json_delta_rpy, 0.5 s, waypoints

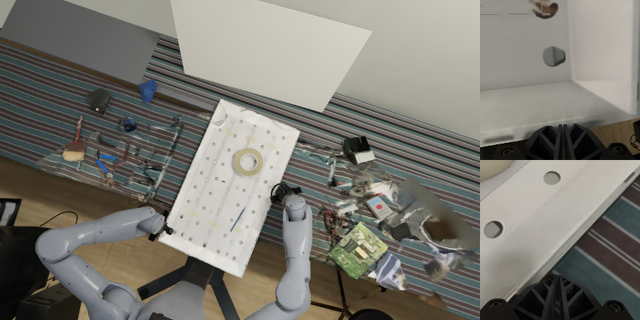R 601 -236 21, 36 26 -90, 63 -78 2, 0. L 238 221 20, -18 -4 -98, -98 10 18, 0. Camera 481 -78 1415, 13 5 -99, 34 -94 0

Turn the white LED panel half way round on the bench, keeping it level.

{"right": {"position": {"x": 20.9, "y": 24.0, "z": -0.8}, "rotation": {"roll": 2.6, "pitch": -1.4, "yaw": 1.9}}, "left": {"position": {"x": -35.7, "y": -53.3, "z": -1.7}, "rotation": {"roll": -2.6, "pitch": 0.7, "yaw": -10.8}}}
